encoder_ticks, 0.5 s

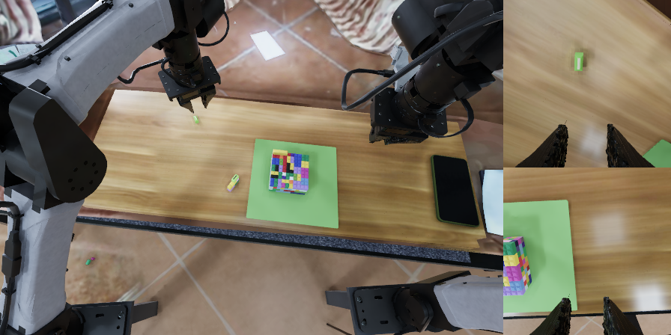R joints 12 89 82 -78 2 24, 280 -253 161, 8 -1 -100, -22 -98 -1, 24. L joints -29 140 136 -86 0 -52, 416 82 89, 2 -1 -100, 38 -92 1, 28. Camera 55 -2 550, 41 -5 -91, -6 -100 3
2188,3061,2977,1163,2069,2324,24,1717,3636,3601,1075,2049,1458,28

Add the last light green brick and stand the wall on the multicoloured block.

2044,3010,2956,1184,2050,2043,24,1732,3664,3538,1141,2048,1501,29
